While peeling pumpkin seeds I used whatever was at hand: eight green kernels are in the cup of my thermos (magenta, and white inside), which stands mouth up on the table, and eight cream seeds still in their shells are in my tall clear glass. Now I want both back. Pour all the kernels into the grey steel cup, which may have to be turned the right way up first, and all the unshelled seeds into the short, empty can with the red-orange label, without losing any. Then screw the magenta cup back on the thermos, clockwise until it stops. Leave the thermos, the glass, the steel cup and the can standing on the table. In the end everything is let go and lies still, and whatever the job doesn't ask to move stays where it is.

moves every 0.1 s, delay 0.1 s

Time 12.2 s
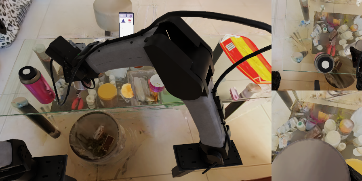C556 R452626357467577555593518531067 L412569338498587549599495514094

R502478480472499520490 L533499502511500489500
R502481478472498519490 L534501502511499488500
R503482477472498518490 L534502502511499487500
R502481477472498519490 L534501502512499487500
R501478477472498519490 L533500502512499487500
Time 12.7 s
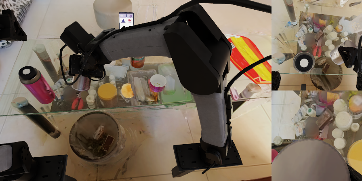C556 R455624354453582534589543518067 L424574337507583555598483513094

R500474478472497520490 L532499503512499487500
R499472478473497521490 L531499503512499487500
R501471478473496521490 L531499503512498487500
R501470477473496521490 L531500502512498487500
R500468478474496522490 L530499503512498486500
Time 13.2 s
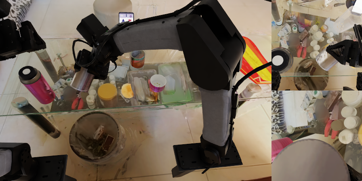C556 R458622351440579511580560498067 L436579335518577561595470510094

R500467478474496522490 L527498503512497486500
R500465479474495522490 L527497504513497486500
R499463481475495523490 L527497503513498486500
R500461481475495524490 L527497503513498486500
R502461480475495524490 L525496504512497486500
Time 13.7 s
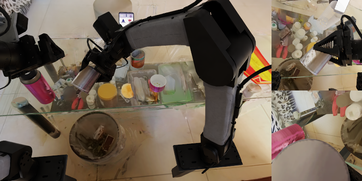C556 R462621347429569490569568474067 L447585332530569566590456506094

R503460481475494524490 L525496504512497486500
R504459482475494524490 L524495504512497485500
R506458483475493523490 L524495503512497485500
R508458482474493523490 L524494502512498484500
R509458483474492523490 L522493502511498485500
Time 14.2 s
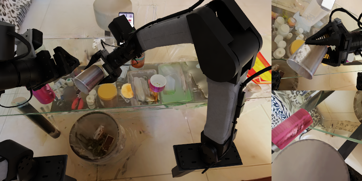C556 R466617344418551474557567452067 L457591329540561569583444502094

R511460483475492522490 L519492502510498486500
R508462485481492519490 L513488504509498489500
R509465486483492517490 L511488503508498491500
R510466487484492516490 L509489502508498492500
R512469488484492515490 L509492501507499493500
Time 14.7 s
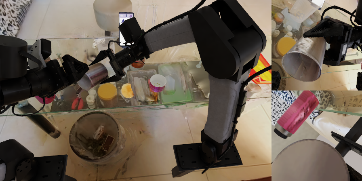C556 R469613342413533464548560436067 L463594328546554571577437499094

R511473490488494513490 L506493501506499494500
R508477491491494511490 L505493501505500496500
R507480492494495509490 L505493500504501497500
R506480493495495508490 L505494500503501497500
R507482494496495508490 L504494500503501497500
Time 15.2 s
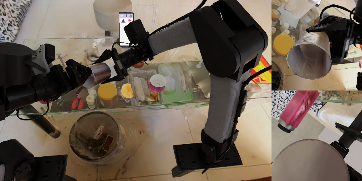C556 R472612342411527463546555431067 L465596327547554570577436498094

R506481493496495508490 L504494500503501497500
R505481492496495508490 L504493500503501497500
R504482491496494508490 L504492501504501497500
R504481491497494508490 L504492501504501497500
R503480491498494508490 L503492501504501497500
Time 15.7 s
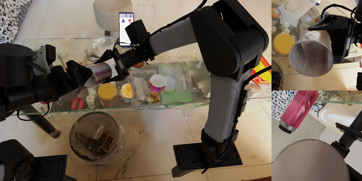C556 R472612343411526463546554429067 L465597327547554570577436498094

R503481492498495507490 L504491501504501497500
R502483493498495506490 L503491501503501497500
R502486494499496505490 L503493501502500498500
R501490496499497504490 L501496501
R501494498 L501497501
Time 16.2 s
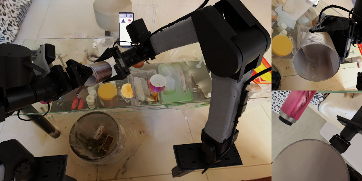C556 R473608341411520459545556430067 L466595327549551571575435495094

R500497499 L500498501
L499498501
hold
hold
L501497505502498499500
L503495510503497498500
